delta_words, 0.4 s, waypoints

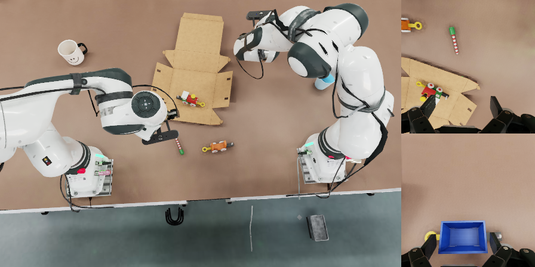R 252 1095 866, -4 86 50, 100 0 8, 87. L -169 919 354, -6 96 26, -98 -1 -21, 89. Camera 1139, -1 95 31, 100 1 0

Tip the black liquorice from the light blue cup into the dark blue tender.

R right 4 up 50 near 32 tipaway 0 open 1 L right 0 tipaway 0
